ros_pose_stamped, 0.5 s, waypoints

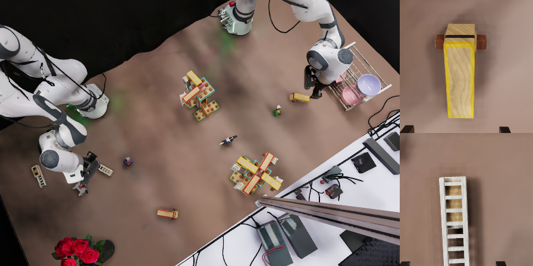R 337 -666 121, 0 -1 -100, 48 -88 1, 65. L 619 573 124, 5 5 -100, -78 63 -1, 66. Camera 724 -233 1329, -19 12 -97, 53 85 0
right_pose: {position: {x: 0.3369, y: -0.6657, z: 0.1207}, orientation: {x: 0.968, y: 0.250, z: 0.000, w: 0.005}}
right_gripper: {position: 0.0650}
left_pose: {position: {x: 0.6189, y: 0.5726, z: 0.1236}, orientation: {x: -0.430, y: 0.902, z: 0.012, w: 0.032}}
left_gripper: {position: 0.0659}

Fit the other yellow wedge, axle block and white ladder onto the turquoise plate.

right_pose: {position: {x: 0.3342, y: -0.6587, z: 0.1165}, orientation: {x: 0.965, y: 0.261, z: 0.001, w: 0.001}}
right_gripper: {position: 0.0651}
left_pose: {position: {x: 0.6196, y: 0.5721, z: 0.1213}, orientation: {x: -0.430, y: 0.902, z: 0.012, w: 0.034}}
left_gripper: {position: 0.0657}
